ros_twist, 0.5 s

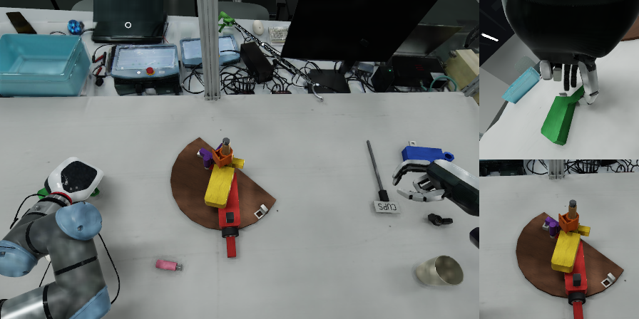R 460 -506 226, 16 97 -19, 95 -21 -24, 38, tips -29 109 192, -30 162 193, -52 159 185, -19 106 114, -62 116 85. L 558 406 48, 0 0 -100, -98 18 0, 49, tips -66 -97 180, -64 -165 183, -84 -159 173, -37 -102 119, -79 -117 77. Camera 186 -29 844, 50 -7 -86, -6 -100 5

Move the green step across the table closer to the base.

right_twist: {linear: {x: 0.000, y: 0.000, z: 0.000}, angular: {x: 0.00, y: 0.00, z: 0.00}}
right_gripper: {position: 0.040}
right_thumb: {thumb_x: 0.000, thumb_y: 0.000, thumb_z: 0.000}
right_index: {index_x: 0.000, index_y: 0.000, index_z: 0.000}
right_middle: {middle_x: 0.000, middle_y: 0.000, middle_z: 0.000}
right_ring: {ring_x: 0.000, ring_y: 0.000, ring_z: 0.000}
right_little: {little_x: 0.000, little_y: 0.000, little_z: 0.000}
left_twist: {linear: {x: 0.000, y: 0.000, z: -0.011}, angular: {x: 0.00, y: 0.00, z: 0.00}}
left_gripper: {position: 0.047}
left_thumb: {thumb_x: 0.000, thumb_y: 0.000, thumb_z: 0.000}
left_index: {index_x: 0.000, index_y: 0.000, index_z: 0.000}
left_middle: {middle_x: 0.000, middle_y: 0.000, middle_z: 0.000}
left_ring: {ring_x: 0.000, ring_y: 0.000, ring_z: 0.000}
left_little: {little_x: 0.000, little_y: 0.000, little_z: 0.000}
